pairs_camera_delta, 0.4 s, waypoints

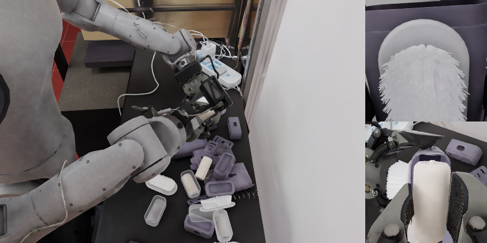R 62 -24 696, 57 -31 76, 55 83 -7, 27. L 76 -18 774, 38 84 -39, -84 49 24, 85. Camera 753, 0 -65 -76

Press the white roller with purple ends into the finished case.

R: position x=+3 y=-1 z=+14 rotation rx=-0.5 ry=-0.5 rz=-0.4 grip=-27 | L: position x=+0 y=+0 z=+0 rotation rx=-0.1 ry=+0.0 rz=-0.1 grip=-40
